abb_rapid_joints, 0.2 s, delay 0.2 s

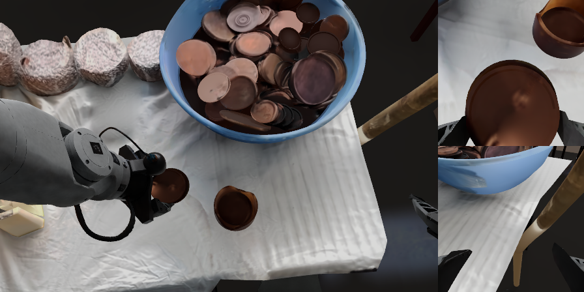R joints -125 -79 152 -121 -1 28 82, 251 -400 161, 73 32 -60, 39 -92 -2, 82. L joints 148 78 -100 -115 -100 -10 -5, 335 76 72, 10 -41 -91, -97 -24 1, 71. Camera 98 -4 812, 39 -5 -92, -13 -99 0
T_ROB_R: MoveAbsJ [-124.8,-78.7,152.0,-120.5,-1.4,28.0,81.8], vmax, fine, tool0;
T_ROB_R: g_MoveTo 82.2;
T_ROB_L: MoveAbsJ [148.2,78.3,-99.6,-115.2,-100.2,-10.0,-5.1], vmax, fine, tool0;
T_ROB_L: g_MoveTo 70.9;

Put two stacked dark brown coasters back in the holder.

T_ROB_L: MoveAbsJ [149.9,86.2,-104.8,-110.5,-92.8,-10.3,-10.4], vmax, fine, tool0;
T_ROB_L: g_MoveTo 55.6;
